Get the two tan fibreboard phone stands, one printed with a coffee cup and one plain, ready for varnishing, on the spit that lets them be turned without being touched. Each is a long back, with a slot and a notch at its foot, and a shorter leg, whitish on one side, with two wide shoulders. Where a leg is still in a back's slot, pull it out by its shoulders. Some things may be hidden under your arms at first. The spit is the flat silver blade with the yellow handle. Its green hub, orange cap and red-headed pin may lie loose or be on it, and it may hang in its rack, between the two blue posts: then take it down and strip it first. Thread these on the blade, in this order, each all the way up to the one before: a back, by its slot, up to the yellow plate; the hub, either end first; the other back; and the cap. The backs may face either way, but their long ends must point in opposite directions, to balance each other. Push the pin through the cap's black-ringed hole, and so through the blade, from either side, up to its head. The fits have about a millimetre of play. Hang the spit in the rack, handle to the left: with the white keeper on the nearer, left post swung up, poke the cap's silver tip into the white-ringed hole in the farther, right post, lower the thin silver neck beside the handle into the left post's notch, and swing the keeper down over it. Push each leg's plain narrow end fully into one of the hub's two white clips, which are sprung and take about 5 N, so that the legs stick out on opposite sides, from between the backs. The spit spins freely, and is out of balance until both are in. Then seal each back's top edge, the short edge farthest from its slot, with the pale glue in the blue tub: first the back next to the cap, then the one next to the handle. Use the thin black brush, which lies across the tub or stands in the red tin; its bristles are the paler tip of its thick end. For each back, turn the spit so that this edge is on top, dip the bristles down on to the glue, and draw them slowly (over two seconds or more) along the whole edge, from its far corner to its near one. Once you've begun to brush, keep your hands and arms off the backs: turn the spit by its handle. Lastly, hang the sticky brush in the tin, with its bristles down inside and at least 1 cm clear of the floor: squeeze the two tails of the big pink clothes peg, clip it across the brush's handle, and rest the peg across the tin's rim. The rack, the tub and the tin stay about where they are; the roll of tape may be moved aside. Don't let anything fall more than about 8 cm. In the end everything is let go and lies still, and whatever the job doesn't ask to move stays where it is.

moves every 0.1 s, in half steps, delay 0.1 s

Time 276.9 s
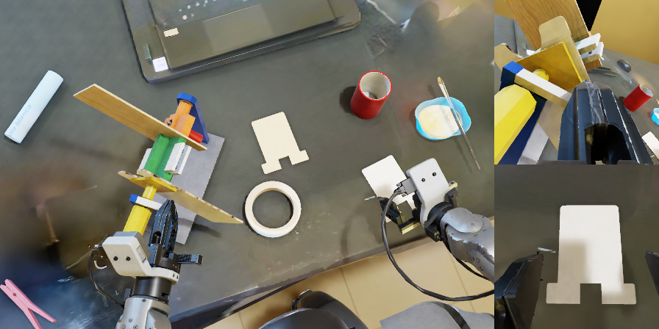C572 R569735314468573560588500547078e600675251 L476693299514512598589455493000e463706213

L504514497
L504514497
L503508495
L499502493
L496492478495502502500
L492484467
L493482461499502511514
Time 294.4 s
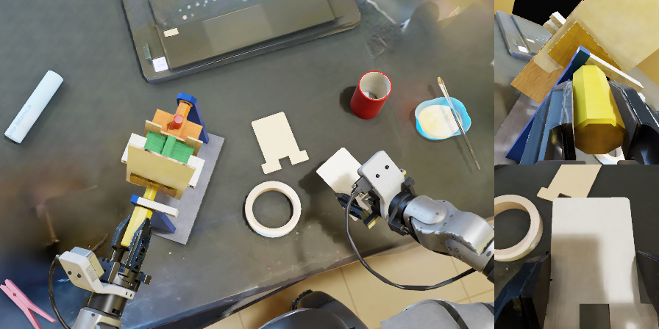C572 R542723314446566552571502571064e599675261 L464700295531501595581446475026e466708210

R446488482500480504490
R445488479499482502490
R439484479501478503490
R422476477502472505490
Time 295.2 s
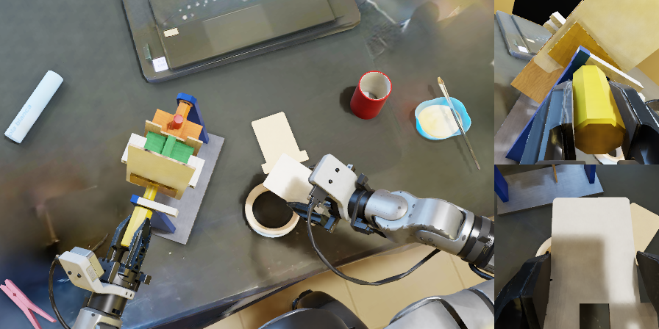C572 R520714310429559539549502587064e593678272 L464700295531501595581446475026e466708210

R450490479499482502490
R458496481498484499490
R458492486500484500490
R451486487501484503490
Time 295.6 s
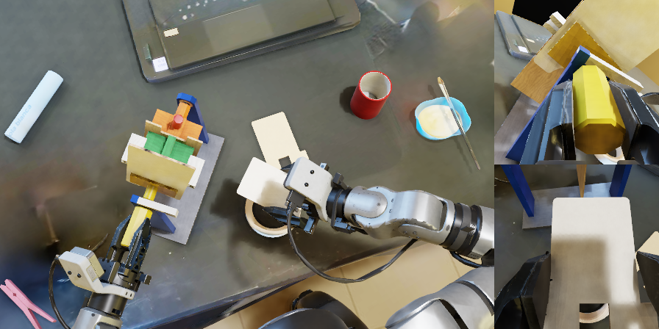C572 R512711307424557532540501592064e589680278 L464700295531501595581446475026e466708210

R463494488498488499490
R475498492498492499490
R479500496499494497490
R480500499
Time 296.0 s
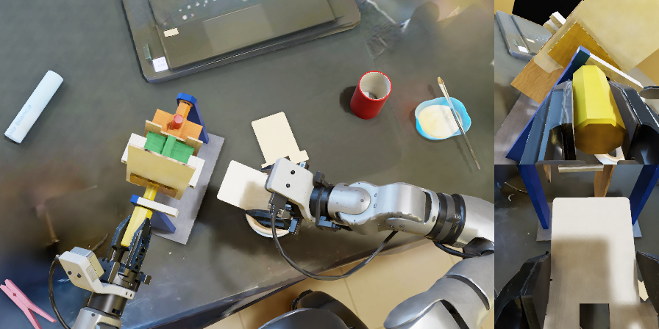C572 R505709306422556527533502594064e584682283 L464700295531501595581446475026e466708210

R479498501
R481498502500496500490
R483498503
R486498502
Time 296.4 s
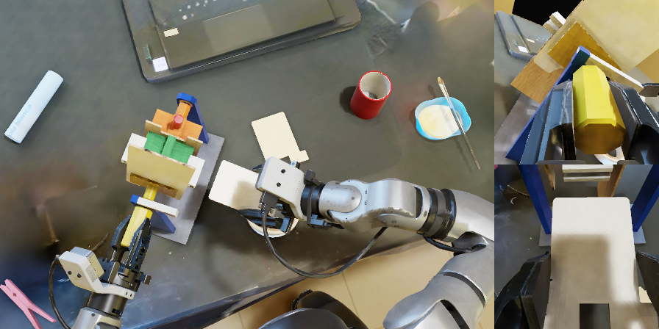C572 R502708306421556526532502595064e582683285 L464700295531501595581446475026e466708210

R487498503
R489498504
R491498504
R495498502
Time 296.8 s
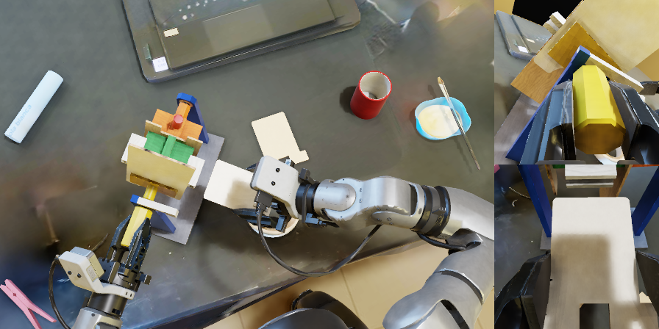C572 R500708306421556525531502595064e580684286 L464700295531501595581446475026e466708210

R496498500
R496498500
R496498500
R496498500
R496496500
R496496503
R497496501
R496496500
R496496503
R496496503
R495496502
R496496503
R497496501
R497498501
R497498501
R497498501
R497498501
R497498501
R497498501
R497498501
R497498501
R497498501
hold
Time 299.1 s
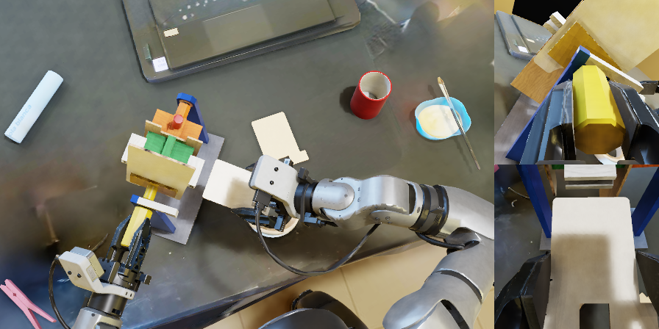C572 R500708306421556525531502595064e580684286 L464700295531501595581446475026e466708210

hold
hold
R495498502
R491498504
R489498504
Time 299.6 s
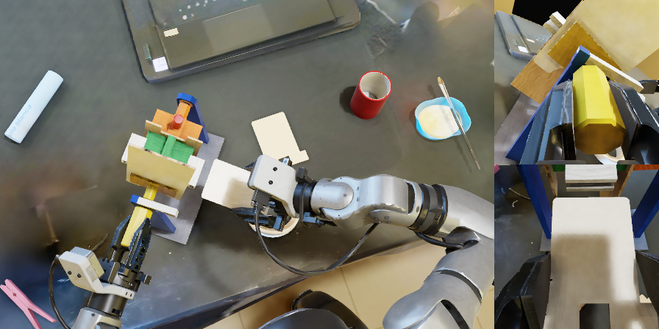C572 R499708306421556525531501595064e579684287 L464700295531501595581446475026e466708210

R491500504
R494500504
hold
hold
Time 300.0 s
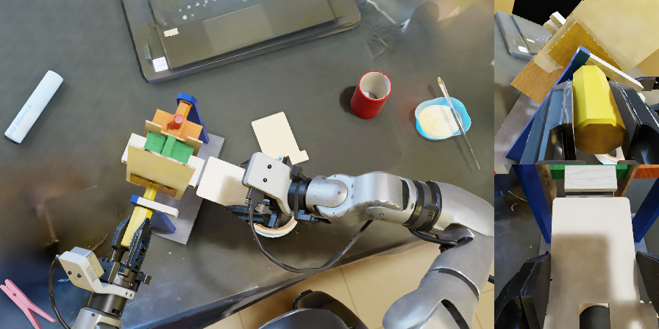C572 R498707307421556525531501595064e577684288 L464700295531501595581446475026e466708210

hold
hold
R497500496501500498490
R497500496
R494498499
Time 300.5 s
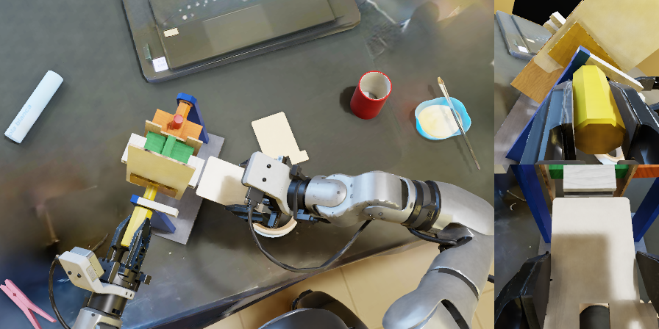C572 R498707307421556526531500595064e577684288 L464700295531501595581446475026e466708210

R491498500
R488498501
R492500503
R492498503
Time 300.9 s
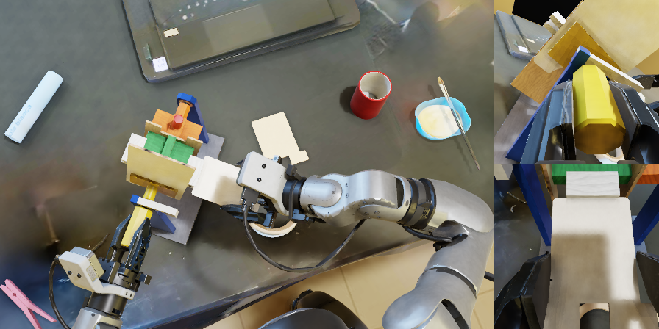C572 R496707307421556525531500595064e575684289 L464700295531501595581446475026e466708210

R491498504
R488498505
R487498504
R487498504
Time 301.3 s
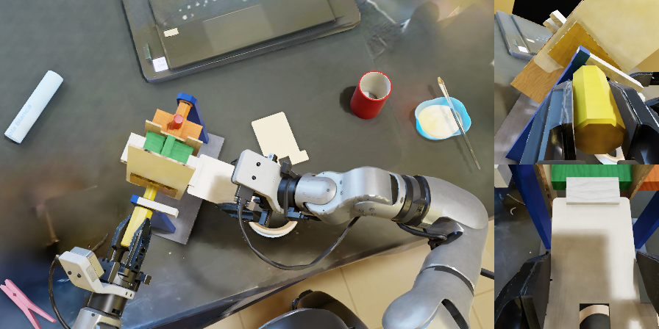C572 R494706308422557525531500595064e573684290 L464700295531501595581446475026e466708210

R500500500
R500500500500500500490
hold
hold
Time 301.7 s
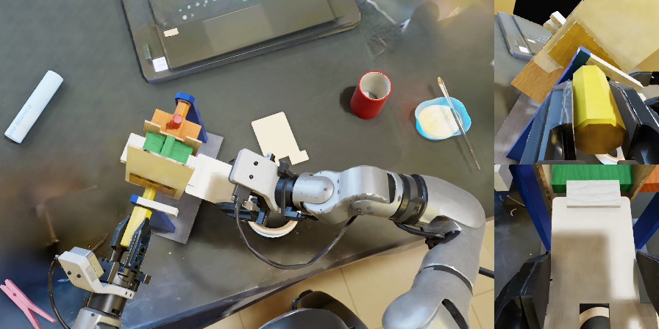C572 R494706308422557525531500595064e572685290 L464700295531502595581447475026e466708210

hold
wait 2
R501500503497498501490
R500500504496496500490
R496498507
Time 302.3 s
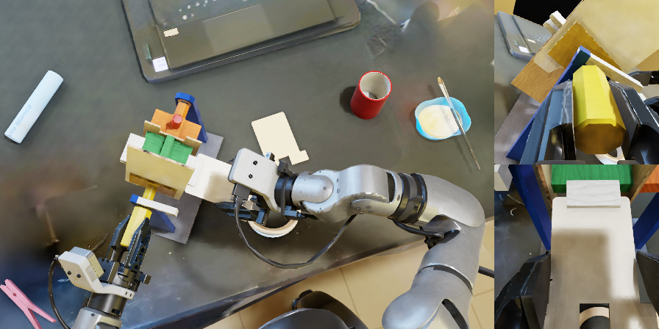C572 R494706308421557524530501595064e572684291 L464700295531502595581447475026e466708210

R492498507
R490498506
R490498506
R490498506
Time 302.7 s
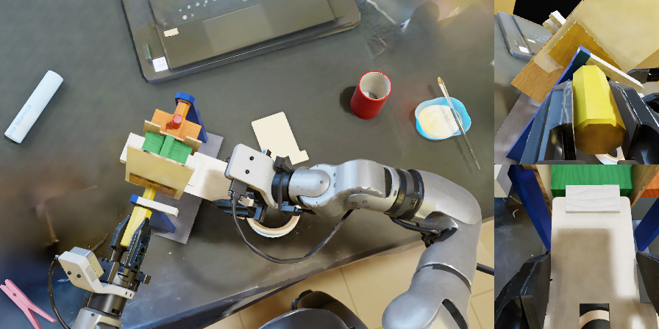C572 R492706309421557522529502596064e571684292 L464700295531502595581447475026e466708210

R490498506
R494498504
R496498503
hold
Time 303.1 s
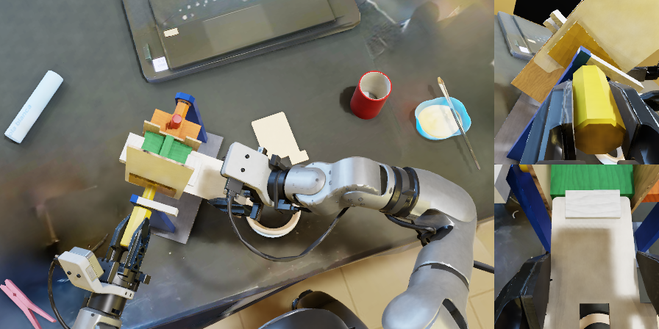C572 R491706309422558522529502596064e569684292 L464700295530502595581447475026e466708210

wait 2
R496498503
R498498504
hold
R497498501499500502517
R498498504499500502517
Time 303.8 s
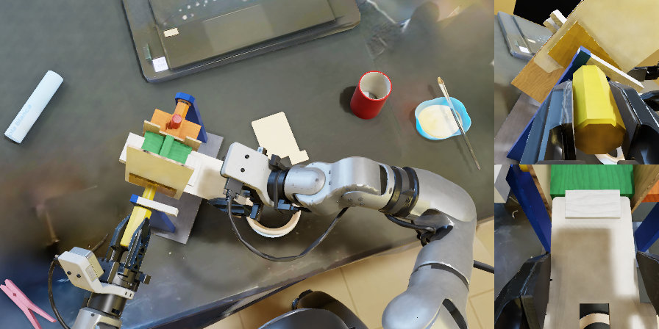C572 R491706309422558522529502596064e569684292 L464700295530502595581447475026e466708210

R496498503499500502514
R497494501
R497494501
R499494502
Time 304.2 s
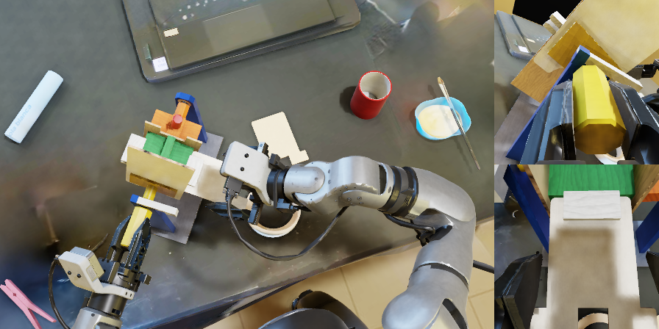C572 R491706309422558522529503596079e569684292 L464700295531502595581447475026e466708210

R499494502
R504490502
R509488500
R525476495
R537470489
R555472498501504503500
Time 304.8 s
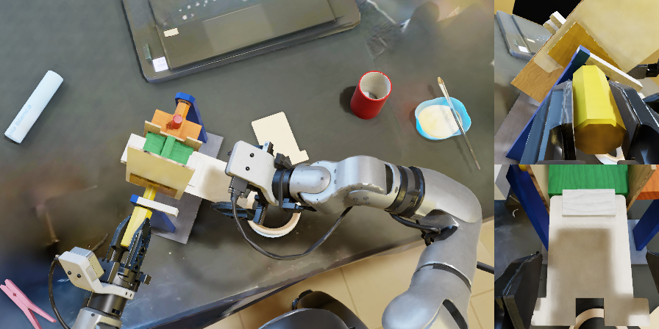C572 R495704309422559522529502596079e573682291 L464700295531502595581447475026e466708210

R562478506500508504500
R566492524499512506500
R560498537500514509500
R555504546503516508500
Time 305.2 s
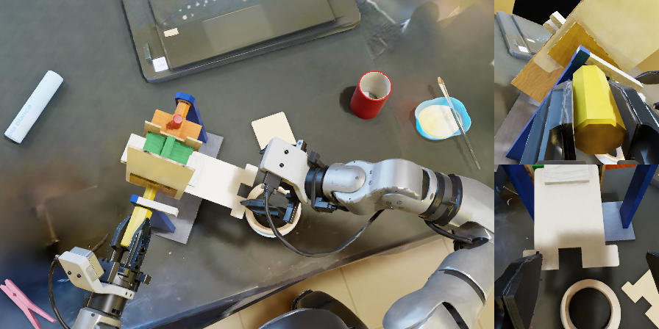C572 R507705311424560525535506593079e583679286 L464700295531502595581447475026e466708210

R551512555505518507500
R546524559505520507500
R544532560505520507500
R534540562505522507500
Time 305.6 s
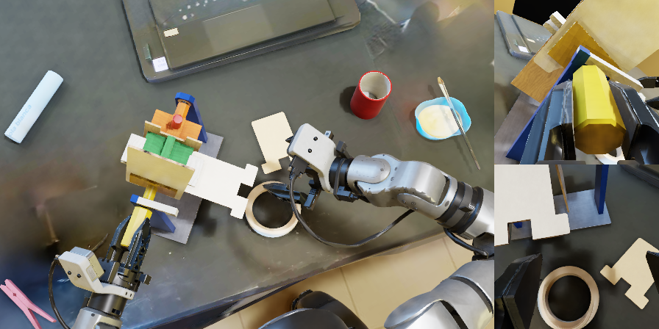C572 R516711319425558534546508589079e587680280 L464700295531502595581447475026e466708210

R526544564505522507500
R521554566504522506500
R518538545503514504500
R515532541503512504500 L498500499502500505490
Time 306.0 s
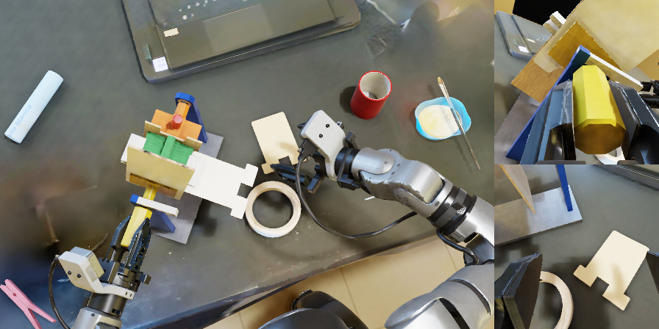C572 R519719329428554543557510582079e586686279 L464700295531502595581447475026e466708210

R512528539503512504500 L500500500503500508490
R508532542503514504500 L500500500504500511490
R509526536504512502500 L500500500504500511490
R507516526504506502500 L498500499503500508490
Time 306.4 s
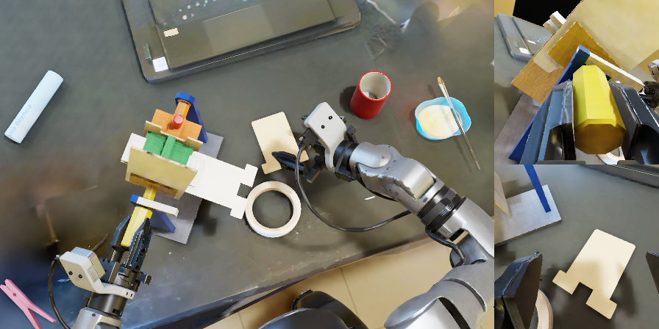C572 R521724335430553549562511577079e583690279 L464700295531501595583450474026e466708209

R508512520502506501500 L498498499504500518490
R504510518 L500498500508500524490
R504510515504504502500 L501498498508500529490
R503506513 L498498499507500521490
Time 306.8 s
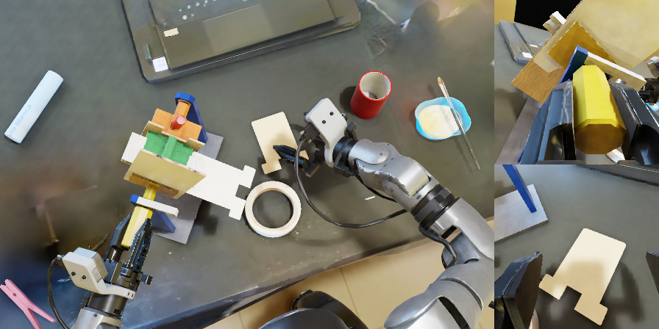C572 R522727338432552551565512575079e581691279 L464700295531501595587459472026e466708209

R502500505 L499498497509500527490
R501496503 L501498498512500535490
R497494501 L501498498514500543490
R497494501 L501498498515500546490
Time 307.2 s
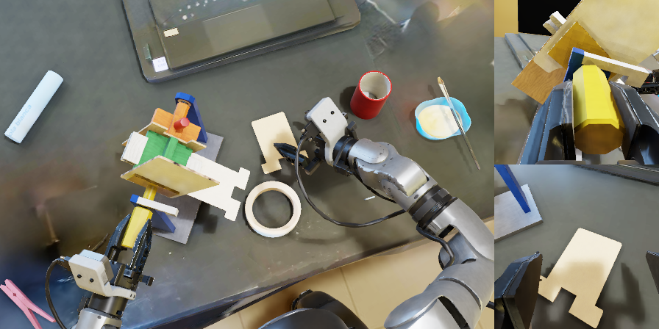C572 R522728339432552552566511575079e580692279 L464700295530501595593476471026e466708208

R497494501 L501498498514500547490
R497494501 L501498498514500547490
R498494499 L501498498514500547490
R497494501 L500498500515500546490
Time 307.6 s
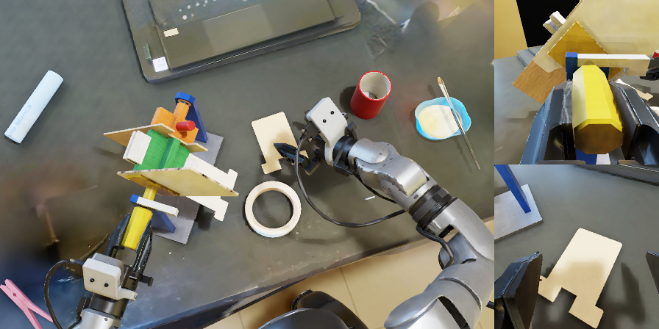C572 R522728339432552552566511575079e580692279 L465700295530501595595500470026e466707207

R498494499 L501498498515500546490
R500496500 L501498498514500547490
R500496500 L501498498516500548490
R500496500 L501498498516500548490
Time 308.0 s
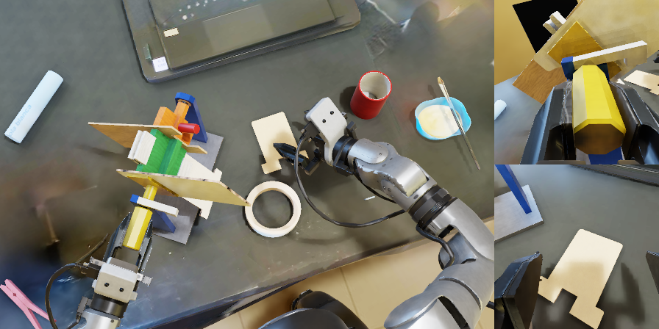C572 R522728339432552552565511575079e580692279 L465700295530501595591529471026e466707206

R500496500 L501498498517500547490
L501498498515500546490
L501498498515500546490
L503498499516500548490
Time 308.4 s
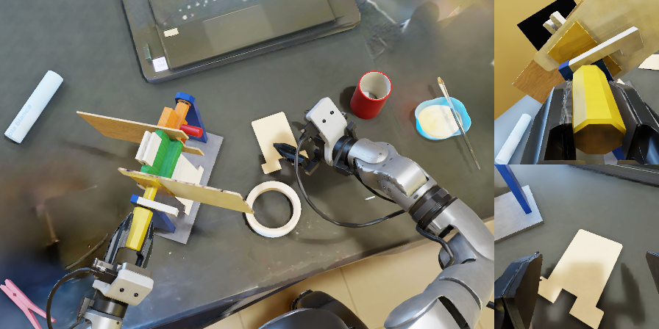C572 R522728339432551552565511575079e580692279 L465700295530501596582550474026e466707206

L503498499516502548490e503502504
L503500499516502548490
L501498498517500547490
L502500496514500547490
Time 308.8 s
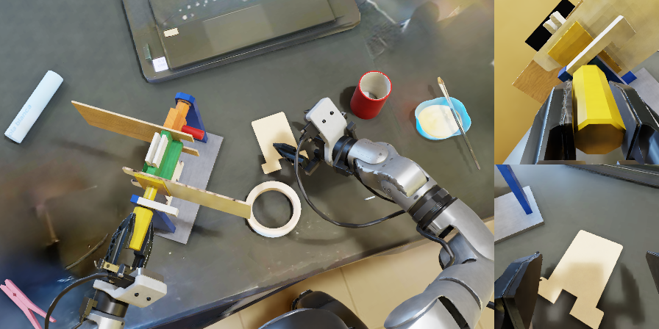C572 R522727339432551552565511575079e580692279 L465700295530500596564574480026e466707207

L502500496515500546490
L501500498514502547490
L501500498514502547490
L501500498514502547490
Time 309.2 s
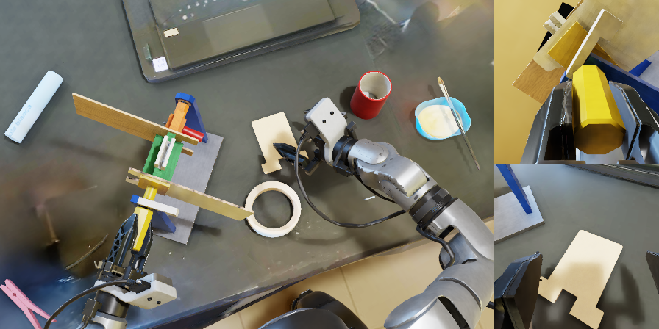C572 R522727339432551552565511575079e581692279 L465701295529500596546588486026e465707207

L501500498515502546490
L501500498515502546490
L501502498515500546490
L499500497517500547490
